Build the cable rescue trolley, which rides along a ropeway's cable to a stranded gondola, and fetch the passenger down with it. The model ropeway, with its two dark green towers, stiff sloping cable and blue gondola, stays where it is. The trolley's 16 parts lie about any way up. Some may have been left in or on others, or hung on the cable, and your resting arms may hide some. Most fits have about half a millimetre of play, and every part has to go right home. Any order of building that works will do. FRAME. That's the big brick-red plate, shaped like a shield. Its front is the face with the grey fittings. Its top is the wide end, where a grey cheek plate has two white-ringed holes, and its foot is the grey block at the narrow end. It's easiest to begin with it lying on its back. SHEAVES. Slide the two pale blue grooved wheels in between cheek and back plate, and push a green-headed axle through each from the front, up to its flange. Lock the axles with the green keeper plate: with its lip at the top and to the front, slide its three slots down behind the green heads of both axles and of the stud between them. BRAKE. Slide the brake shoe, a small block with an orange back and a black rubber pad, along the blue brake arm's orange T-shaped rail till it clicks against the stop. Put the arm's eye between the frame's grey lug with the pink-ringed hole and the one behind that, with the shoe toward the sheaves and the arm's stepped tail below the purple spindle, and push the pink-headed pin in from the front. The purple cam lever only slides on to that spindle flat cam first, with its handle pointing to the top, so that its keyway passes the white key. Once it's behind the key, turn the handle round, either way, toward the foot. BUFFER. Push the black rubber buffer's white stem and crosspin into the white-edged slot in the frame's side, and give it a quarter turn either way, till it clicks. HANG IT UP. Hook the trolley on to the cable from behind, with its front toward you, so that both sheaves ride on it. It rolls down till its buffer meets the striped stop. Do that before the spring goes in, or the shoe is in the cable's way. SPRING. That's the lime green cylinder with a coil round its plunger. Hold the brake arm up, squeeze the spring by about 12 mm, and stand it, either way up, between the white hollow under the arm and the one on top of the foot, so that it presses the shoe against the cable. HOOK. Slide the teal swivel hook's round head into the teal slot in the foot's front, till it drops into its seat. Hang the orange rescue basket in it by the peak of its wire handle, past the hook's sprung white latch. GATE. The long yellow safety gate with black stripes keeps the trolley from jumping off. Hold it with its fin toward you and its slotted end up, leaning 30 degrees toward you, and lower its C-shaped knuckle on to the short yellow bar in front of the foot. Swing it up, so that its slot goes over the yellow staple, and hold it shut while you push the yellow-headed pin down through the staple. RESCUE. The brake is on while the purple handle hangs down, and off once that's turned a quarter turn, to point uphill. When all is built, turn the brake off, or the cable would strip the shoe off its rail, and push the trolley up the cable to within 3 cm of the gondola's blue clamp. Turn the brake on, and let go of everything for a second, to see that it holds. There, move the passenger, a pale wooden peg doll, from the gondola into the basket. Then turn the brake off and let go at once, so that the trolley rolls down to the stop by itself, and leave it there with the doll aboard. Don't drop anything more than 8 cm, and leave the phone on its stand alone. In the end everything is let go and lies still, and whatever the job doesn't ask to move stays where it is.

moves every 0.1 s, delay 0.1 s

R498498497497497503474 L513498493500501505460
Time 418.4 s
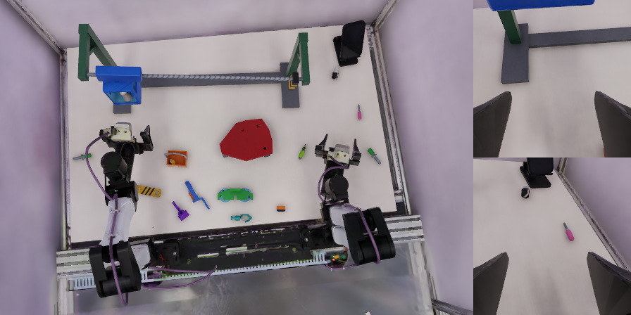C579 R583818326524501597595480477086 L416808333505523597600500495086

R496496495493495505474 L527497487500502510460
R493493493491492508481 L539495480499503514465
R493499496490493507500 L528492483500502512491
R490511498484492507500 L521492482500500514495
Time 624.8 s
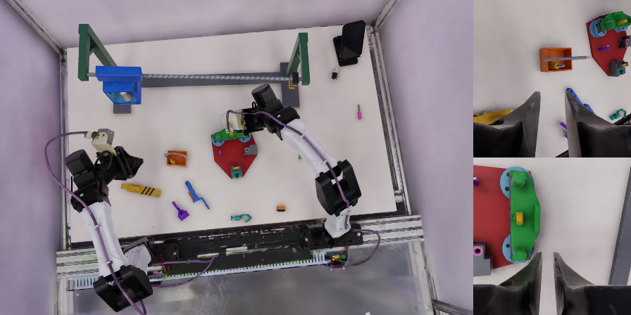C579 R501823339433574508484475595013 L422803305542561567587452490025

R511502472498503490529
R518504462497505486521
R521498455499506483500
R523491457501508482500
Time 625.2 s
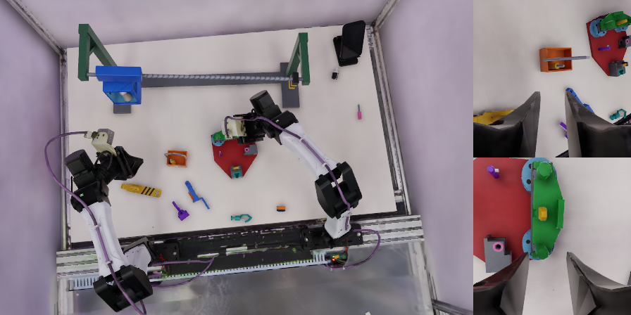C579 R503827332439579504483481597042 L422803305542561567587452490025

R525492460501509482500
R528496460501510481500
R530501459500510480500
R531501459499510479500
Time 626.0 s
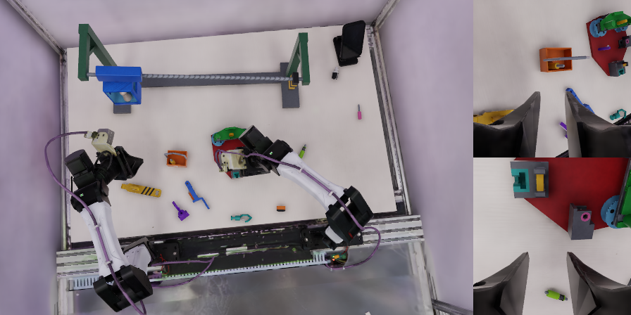C579 R513827305467594504486491599042 L422803305542561567587452490025

R533499459501510479500
R534499460501510479500
R534499459501509479500
R534498461501510479500
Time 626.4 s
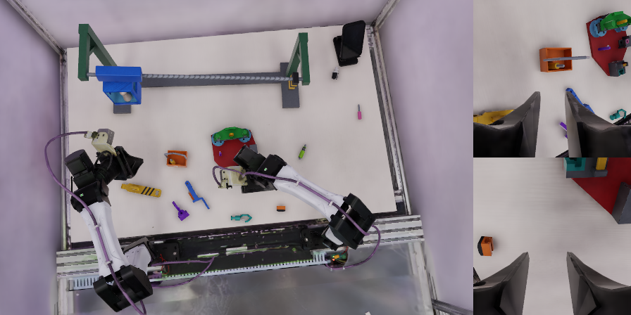C579 R519828292485599501490497599042 L422803305542561567587452490025

R533498463502509480500
R529497473503508484500
R527496478503507486500
R525495483504507488500
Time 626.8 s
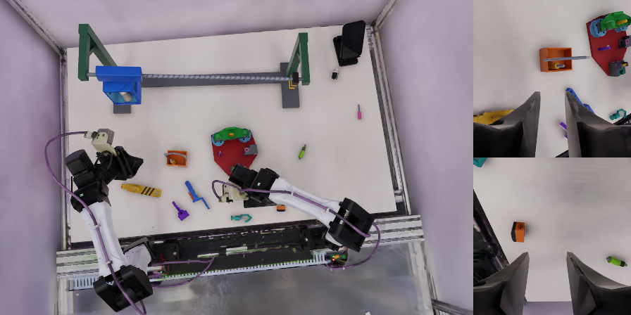C579 R524829280500600499494501600042 L422803305542561567587452490025

R523495483504505489500
R521495485504504489500
R519495488504504491500
R518495491504503492500
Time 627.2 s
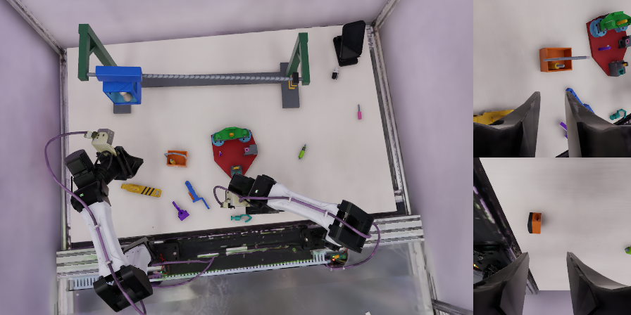C579 R528829275507600497498503600042 L422803305542561567587452490025

R518496493504503492500
R517495493504502492500
R516495493504502492500
R516496494504501493500
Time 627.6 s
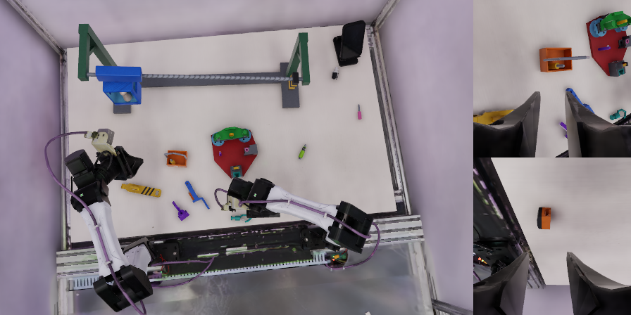C579 R529829271512599496501504600042 L422803305542561567587452490025

R515496497504501493500
R514496500505501494500
R513496501505500495500
R512496502505500496500
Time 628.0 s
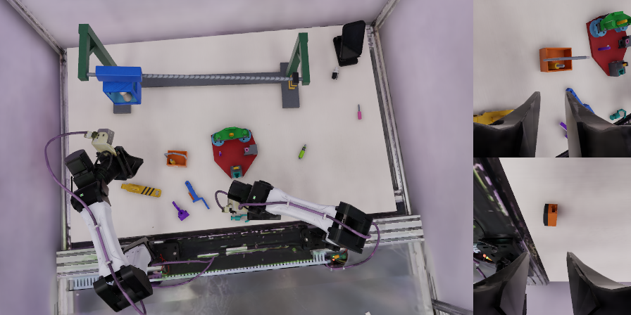C579 R530828270513599496502504600042 L422803305542561567587452490025

R512496502505499496500
R511496503505499496500
R510496503504499496500
R507496503503500498500
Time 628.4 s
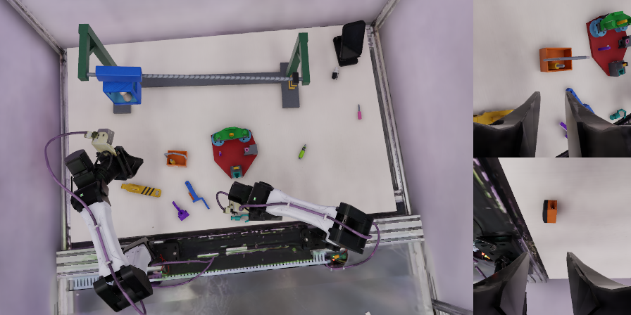C579 R532828270516599499501501600042 L422803305542561567587452490025

R504498502
R502499501
hold
hold
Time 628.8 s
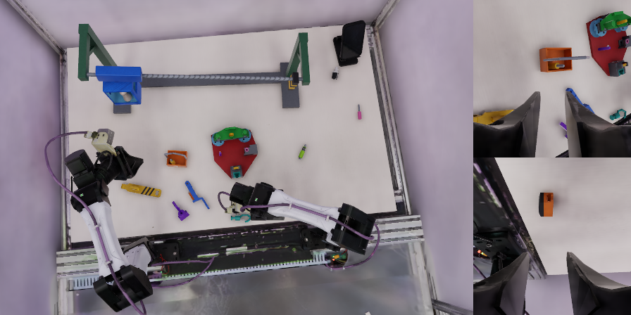C579 R533827270517599500502499600042 L422803305542561567587452490025

hold
R500516499500501500493
R501529500500502500493
R500538500500502500495
R495537503501502502500
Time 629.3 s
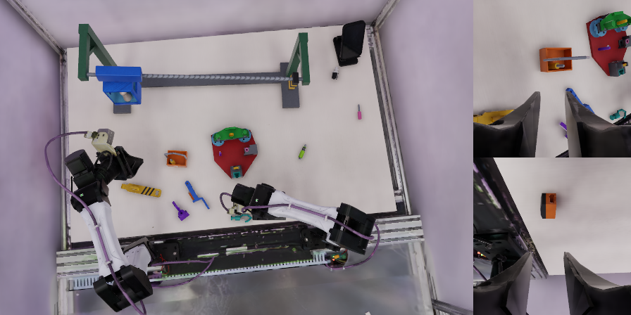C579 R536831269519598500502500600036 L422803305542561567587452490025

R490527505502502503500
R490523505502501504500
R491520505502501504500
R494521504
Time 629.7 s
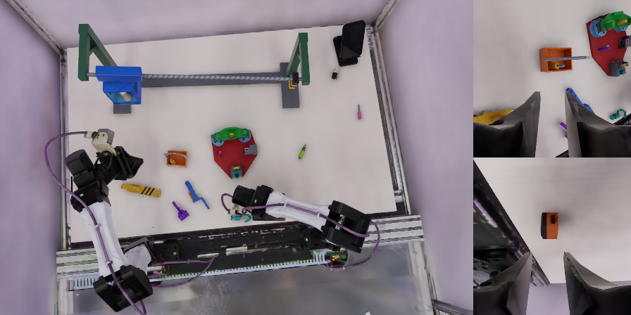C579 R536838269519598500503499600036 L422803305542561567587452490025

R495520504
R495518504
R495517504
R495513504
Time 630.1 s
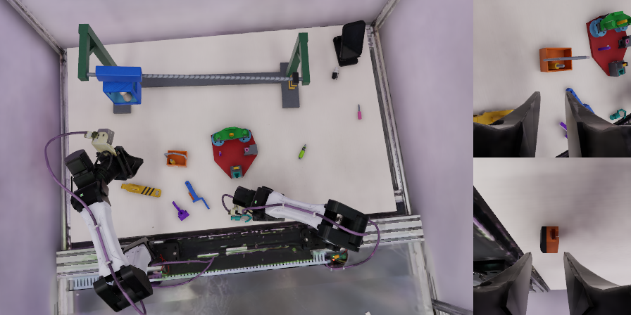C579 R536843269518598500503499600036 L422803305542561567587452490025

R495513503
R496513503
R497513503
R497511503
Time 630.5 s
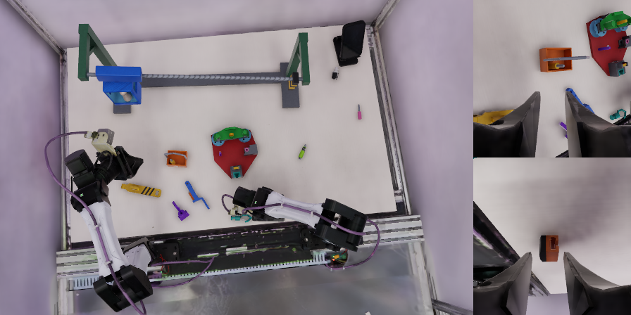C579 R536845269517598501503499600036 L422803305542561567587452490025

R496508503
R496507503
R497506503
R498506503
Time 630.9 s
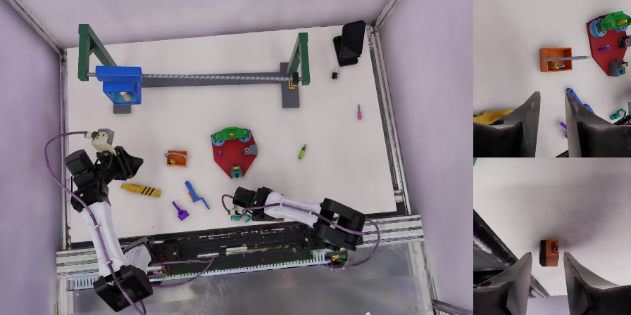C579 R535846270517599501503499600036 L422803305542561567587452490025

R498505502
R499503502
hold
hold
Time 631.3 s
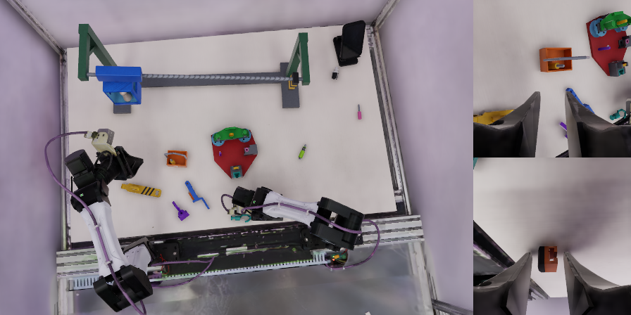C579 R535847270517599501504499600036 L422803305542561567587452490025

hold
hold
hold
R501500499499500499465
R500500500499500499465
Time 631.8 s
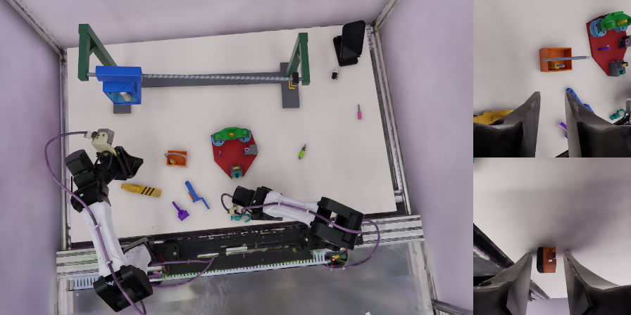C579 R535848270517599501504498600023 L422803305542561567587452490025

R500499500500500499478
R500499500500500500483
R500499500500500500483
R500499500500500500483
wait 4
R500478500
R500457500501501501490
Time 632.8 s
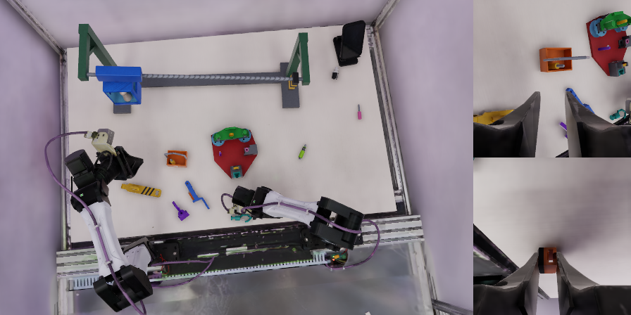C579 R535847270518598501504499600018 L422803305542561567587452490025

R499454504505504506490
R497459507509508511490
R501475508513512514490
R502487509514515514490
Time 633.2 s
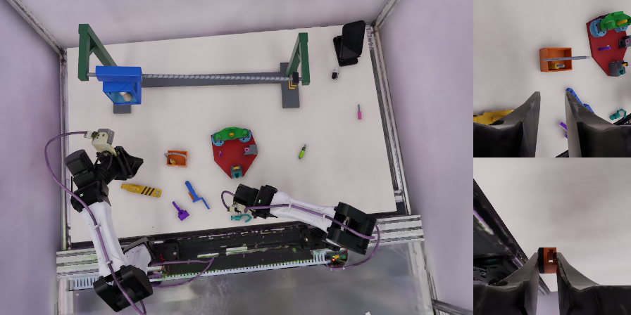C579 R534835272509599506508493599018 L422803305542561567587452490025

R502495510515517515490
R498497513516518518490
R493496515518518520490
R490495515519517521490
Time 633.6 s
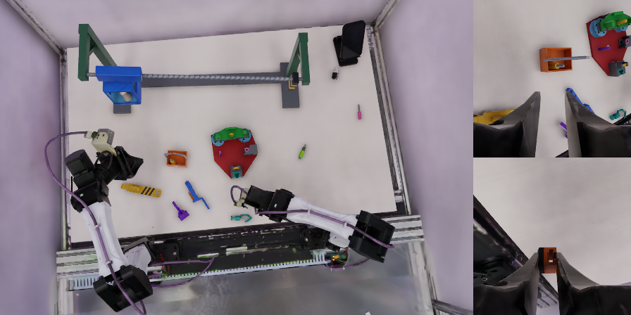C579 R538834273500598518523483596018 L422803305542561567587452490025

R488495516519518522490
R488495517519518522490
R488495517519518522490
R487493517520517523490
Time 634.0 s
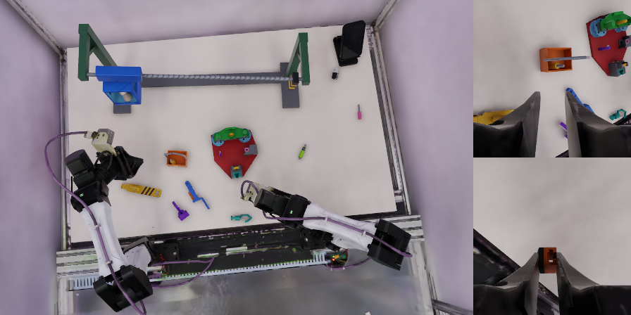C579 R538834276489593534541473587018 L422803305542561567587452490025

R486493517520517523490
R487492517520518524490
R486491518520518524490
R487490518520519525490
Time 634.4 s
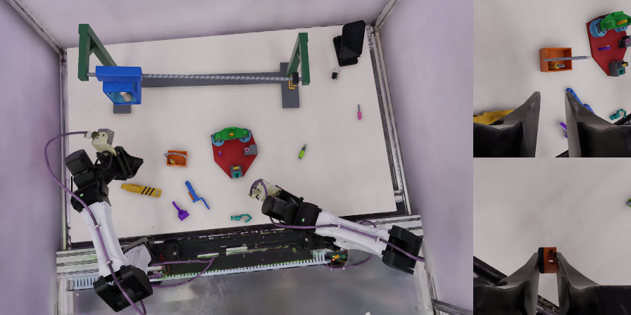C579 R538834279481584550557468576018 L422803305542561567587452490025

R487488518520518525490
R487487519520519526490
R488486519520519526490
R488486519520519526490
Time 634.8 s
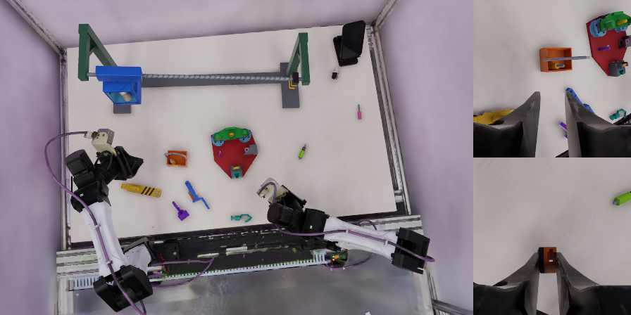C579 R538833282476571566572467561018 L422803305542561567587452490025

R489486518521519526490
R489485518521519527490
R490483518521520527490
R491482518521520528490
